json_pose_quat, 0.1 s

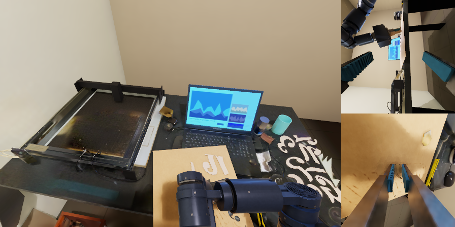R 394 -169 32, 17 -42 -89, 9 -90 43, 14. L 218 89 12, 72 -68 10, 12 -2 -99, 92. Base. Camera 152 3 687, 75 1 -66, 1 -100 1
{"right": {"position": [0.394, -0.169, 0.032], "rotation": [0.219, 0.971, 0.063, 0.075], "gripper": 0.014}, "left": {"position": [0.218, 0.089, 0.012], "rotation": [0.315, -0.246, 0.624, -0.672], "gripper": 0.092}, "base": [0.000, 0.000, 0.000]}

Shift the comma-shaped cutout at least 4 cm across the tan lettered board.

{"right": {"position": [0.393, -0.169, 0.040], "rotation": [0.228, 0.969, 0.065, 0.075], "gripper": 0.000}, "left": {"rotation": [0.316, -0.247, 0.623, -0.672]}, "base": [0.000, 0.000, 0.001]}
